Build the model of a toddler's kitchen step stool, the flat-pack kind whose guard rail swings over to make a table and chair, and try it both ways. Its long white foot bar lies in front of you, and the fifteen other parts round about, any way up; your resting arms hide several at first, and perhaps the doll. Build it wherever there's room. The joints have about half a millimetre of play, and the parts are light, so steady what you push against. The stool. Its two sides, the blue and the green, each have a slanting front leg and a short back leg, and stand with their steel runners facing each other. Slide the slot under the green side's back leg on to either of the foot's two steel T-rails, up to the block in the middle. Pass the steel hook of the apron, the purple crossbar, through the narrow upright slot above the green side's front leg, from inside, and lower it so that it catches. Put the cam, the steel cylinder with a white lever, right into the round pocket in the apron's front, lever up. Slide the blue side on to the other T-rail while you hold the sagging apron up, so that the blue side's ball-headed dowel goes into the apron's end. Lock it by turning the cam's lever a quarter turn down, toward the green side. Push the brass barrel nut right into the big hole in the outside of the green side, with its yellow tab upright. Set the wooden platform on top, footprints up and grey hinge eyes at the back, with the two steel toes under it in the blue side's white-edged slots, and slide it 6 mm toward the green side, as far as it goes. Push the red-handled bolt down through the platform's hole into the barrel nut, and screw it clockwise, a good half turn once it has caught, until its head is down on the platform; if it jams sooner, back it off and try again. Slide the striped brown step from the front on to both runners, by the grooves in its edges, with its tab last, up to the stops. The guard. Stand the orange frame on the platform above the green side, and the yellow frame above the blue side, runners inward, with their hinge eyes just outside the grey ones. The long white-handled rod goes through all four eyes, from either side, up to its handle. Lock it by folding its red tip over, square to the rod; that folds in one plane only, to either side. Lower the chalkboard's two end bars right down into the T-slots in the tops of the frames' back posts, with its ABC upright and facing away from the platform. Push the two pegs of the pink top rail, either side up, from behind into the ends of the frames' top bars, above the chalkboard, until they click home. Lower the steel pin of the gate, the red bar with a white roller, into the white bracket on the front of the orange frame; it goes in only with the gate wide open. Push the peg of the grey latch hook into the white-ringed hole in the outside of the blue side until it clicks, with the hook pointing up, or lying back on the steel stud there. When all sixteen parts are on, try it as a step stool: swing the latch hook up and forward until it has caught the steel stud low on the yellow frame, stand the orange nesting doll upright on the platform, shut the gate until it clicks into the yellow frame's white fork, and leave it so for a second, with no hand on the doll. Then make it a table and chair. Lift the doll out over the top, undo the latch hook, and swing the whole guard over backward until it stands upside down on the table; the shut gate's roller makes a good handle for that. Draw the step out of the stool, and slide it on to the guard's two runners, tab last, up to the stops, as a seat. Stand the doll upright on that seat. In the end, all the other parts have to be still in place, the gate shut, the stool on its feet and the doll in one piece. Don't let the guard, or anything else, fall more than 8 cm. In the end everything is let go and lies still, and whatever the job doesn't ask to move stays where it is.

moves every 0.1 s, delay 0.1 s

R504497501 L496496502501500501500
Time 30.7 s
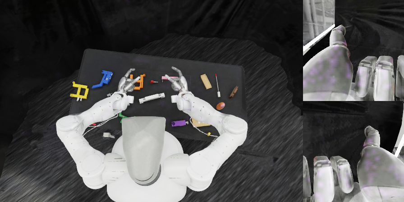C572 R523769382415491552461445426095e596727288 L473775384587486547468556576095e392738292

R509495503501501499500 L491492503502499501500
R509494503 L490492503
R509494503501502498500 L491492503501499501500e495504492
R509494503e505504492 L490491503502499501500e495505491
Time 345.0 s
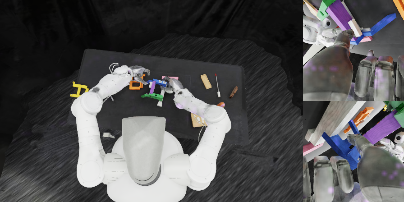C572 R514808382426563525469501405014e578730302 L488794386546587482517511598057e422710315

R502500499500500500519
R503501498500500500510
R503501497
R502501498
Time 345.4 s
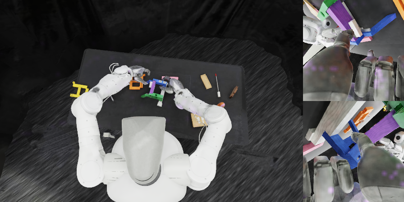C572 R515808382426563525469501405031e578729302 L488794386546587482517511598057e422710315

hold
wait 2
R504500499
R507501498
R511501497
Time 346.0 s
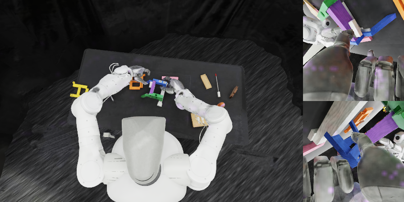C572 R516808381426563525469502405031e579729301 L488794386546587482517511598057e422710315

R512502496
R514502496
R508501497
R508500496499501499500
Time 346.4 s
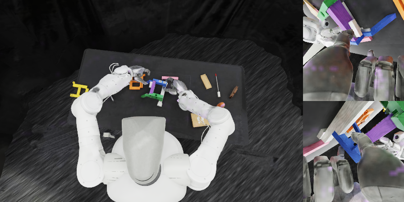C572 R521809380426563525469502405031e582729300 L488794386546587482517511598057e422710315

R510499493
R512498493499501498500
R512498492498500497500
R511498493
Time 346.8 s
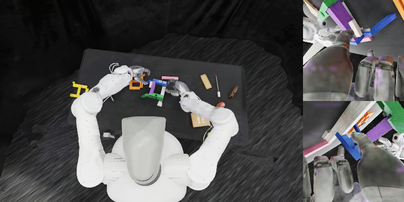C572 R525808376428565524469500405031e585726298 L488794386546587482517511598057e422710315

R510497492499501498500
R510497491498501497500
R510496491498501497500
R510496491498501497500
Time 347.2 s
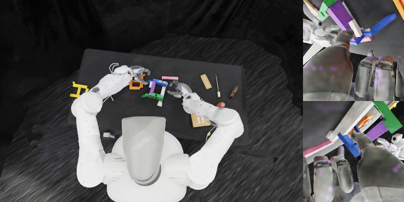C572 R529807372430568523468499405031e589722296 L488794386546587482517511598057e422710315

R510497491498501497500
R510497490498501497500
R510497490498501496500
R507497495
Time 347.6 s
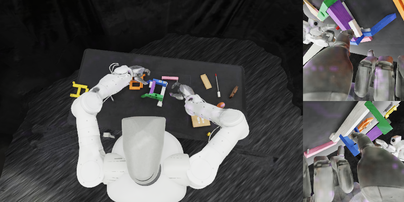C572 R532806368434572521467498406031e593718294 L488794386546587482517511598057e422710315

R506497494499500498500
R508498491498501497500
R510498490497501497500
R510497490498501497500
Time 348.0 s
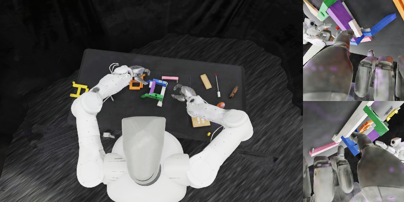C572 R535805364437575520466496406031e595714293 L488794386546587482517511598057e422710315

R510498490498501497500
R509498490498501497500
R509497490498501496500
R508497492498501497500
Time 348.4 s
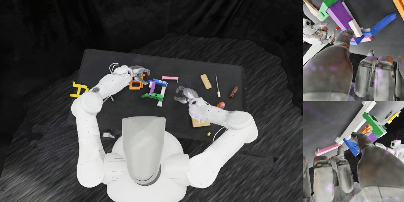C572 R539804360441578518465495406031e598711290 L488794386546587482517511598057e422710315

R508498492498501497505
R509499490498501497505
R510498490498500497500
R510498490497500496500
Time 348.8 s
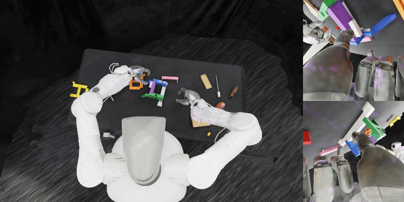C572 R542803356444581516464494407035e600707288 L488794386546587482517511598057e422710315

R510498490497501496500
R509498490498501497500e508496489
R509498490498501497500e508497489
R508499491498501497500
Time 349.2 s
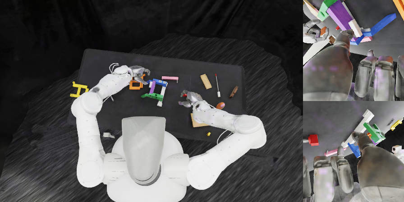C572 R546802351449585513463492407035e603705284 L488794386546587482517511598057e422710315

R508499491498501497500
R509499490498501497500
R510498490498501497500
R510499490498501497500
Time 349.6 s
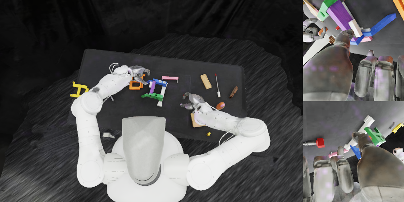C572 R550802347453587511461491408035e605703280 L488794386546587482517511598057e422710315

R509499490498501497500
R509499489498501496500
R510498489498501496500
R508499492498501497500
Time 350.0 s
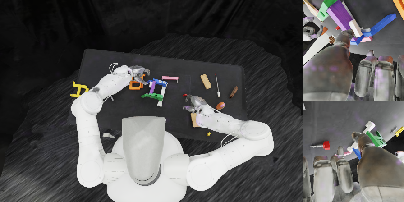C572 R553801342457590509460490409035e607701276 L488794386546587482517511598057e422710315

R508499492498501497500
R509499490498501497500
R510499489497501497500
R509500489497501497500
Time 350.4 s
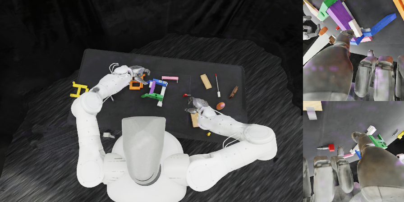C572 R557801338461592507458489410035e609699272 L488794386546587482517511598057e422710315

R509500490498501497500
R510499490498500497500
R510499490498501496500
R508499492498501497500e501494495
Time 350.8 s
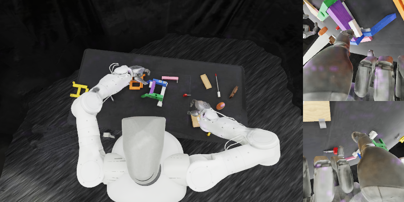C572 R561801334466594504457488410035e611698267 L488794386546587482517511598057e422710315

R507500491498501497506e501494496
R508499490498501497506
R509500489498501497500
R509500490498501497500
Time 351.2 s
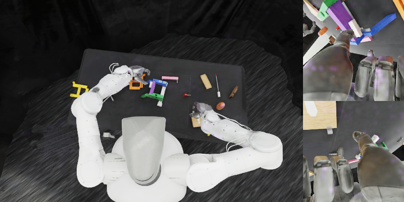C572 R564801329470595501456487411040e612697264 L488794386546587482517511598057e422710315

R510500490498501497500
R510500490498501496500
R509500490498501496500e502499490
R507500491498500498500e501498492
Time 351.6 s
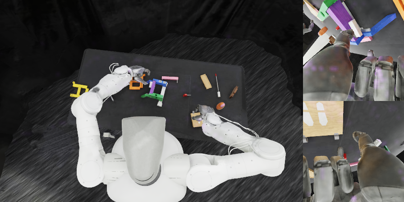C572 R568801325475597498454487412040e614699257 L488794386546587482517511598057e422710315

R508500492498500497500
R508500490498501497500
R509500490498501497500
R509500490498501497500
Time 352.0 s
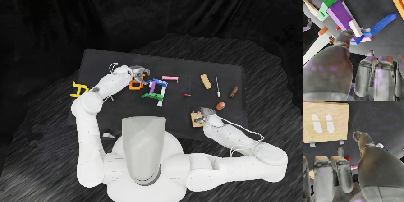C572 R571801320479598495453486413040e615698253 L488794386546587482517511598057e422710315

R509500490498501496500e494476516
R509500490498501496500e492475519
R510501489497500496500
R508500492498500497500
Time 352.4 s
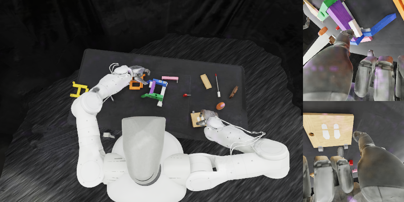C572 R575801316484598492451485414040e613691257 L488794386546587482517511598057e422710315

R507500492499501498500e491483515
R509501490498501497500e489481519
R510502489497500496500
R509502489498501497500
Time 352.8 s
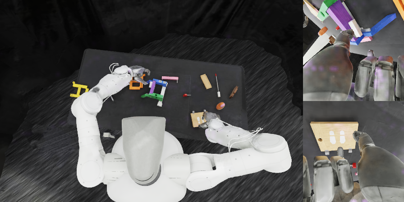C572 R579802312488599489450485415040e609684263 L488794386546587482517511598057e422710315

R509501490498501497500e490487514
R509501490498501496500e487486519
R509501489497500496500
R508501491498501497500
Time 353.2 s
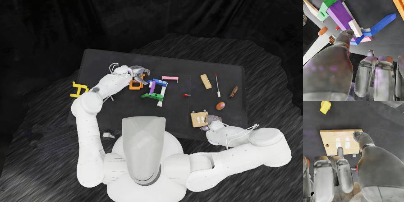C572 R583802306494599485448484416040e606679268 L488794386546587482517511598057e422710315

R507502492498501498500
R507502492498500497500e489493516
R507502492499500497500e486491520
R506502493499500498500
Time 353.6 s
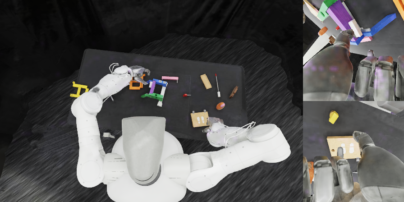C572 R585803304497599483447484417040e603678271 L488794386546587482517511598057e422710315

R506501493498501498500
R505501494e490496513
R504501495499501498500e487496517
R504501495
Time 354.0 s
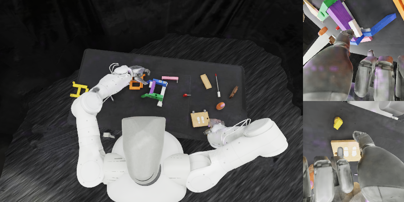C572 R587803301499598482446484418040e600676276 L488794386546587482517511598057e422710315

R504501496499500499500
R503501496e490498512
R503501496499500499500e488498515
R503501496
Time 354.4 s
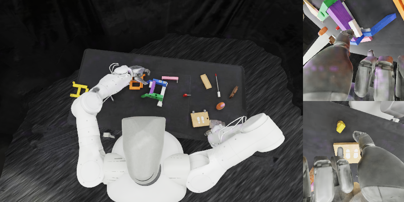C572 R589804299501598481445484418040e597675280 L488794386546587482517511598057e422710315

R502501497499500499500
R501500498
R502500498e492499509
R502501498499501499500e491500511
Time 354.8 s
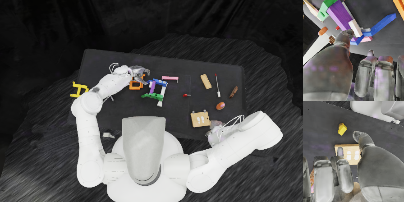C572 R590804298501598480445484418040e596675282 L488794386546587482517511598057e422710315

R502501498
R503501497500500498500
R503501497
R502501497
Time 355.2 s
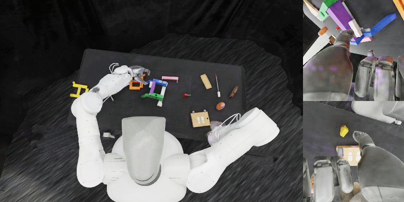C572 R590805297503598479445484418040e593675285 L488794386546587482517511598057e422710315

R502501497499500499500
R503501497e493500508
R502500498e492500508
hold
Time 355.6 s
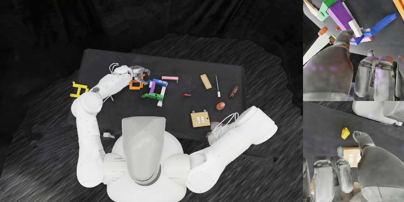C572 R591805296504598478444484418040e592676287 L488794386546587482517511598057e422710315

hold
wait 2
R500505499499500499500
R500509499
R501511499
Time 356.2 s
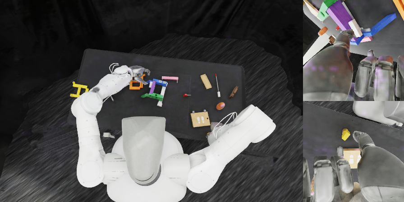C572 R591806296505597477444484418040e591677288 L488794386546587482517511598057e422710315

R501513499
R501514498e498516511
R500510499e496512510
R500509499
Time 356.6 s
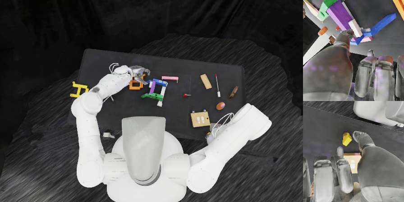C572 R592811295505597477444484419040e592682291 L488794386546587482517511598057e422710315

R500510499
R500508499
R500505501501500499492
R499503502501500499492
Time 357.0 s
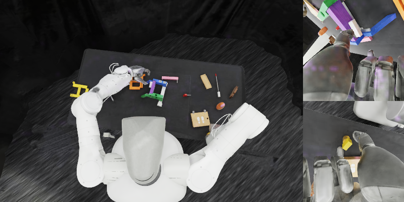C572 R592815295505597477444484418040e592686293 L488794386546587482517511598057e422710315

R499502502500500500489
R499502502500500500493
R499501501500500500495
R500501501
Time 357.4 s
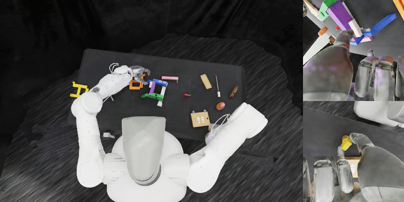C572 R591816295506597478444485418026e592687294 L488794386546587482517511598057e422710315

R500500501500500500476
R500500500500500500477e496500503
R500500500500500500484e496500504
R500500500500500500484
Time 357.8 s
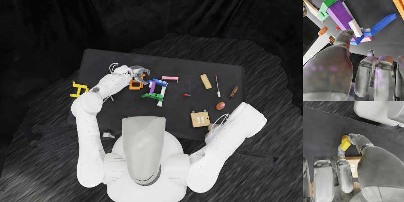C572 R591816295506597478444485418019e591687294 L488794386546587482517511598057e422710315

R500500500500500500484
R500496500
R500491500
R500488500
